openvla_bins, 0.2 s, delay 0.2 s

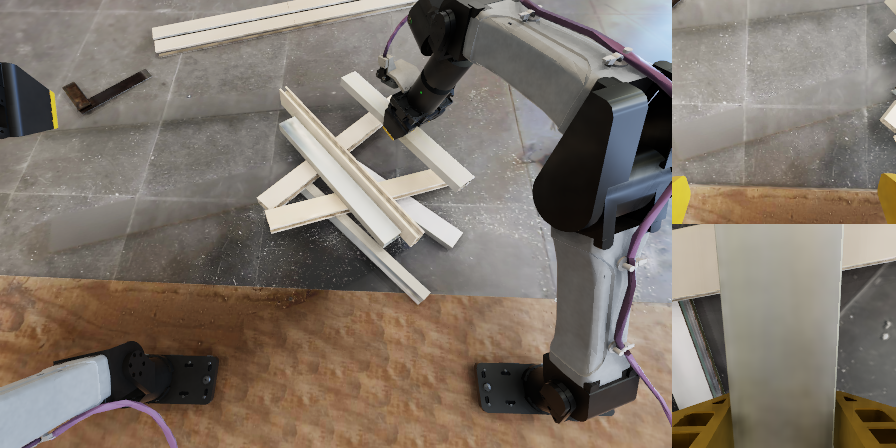R 133 -194 601, -22 27 94, 79 -52 34, 40. L -343 -113 301, 1 -14 99, 100 1 -1, 93. Camera 578, -2 -36 -93

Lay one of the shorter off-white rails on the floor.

128 127 127 129 128 128 66 128 128 128 128 128 128 255
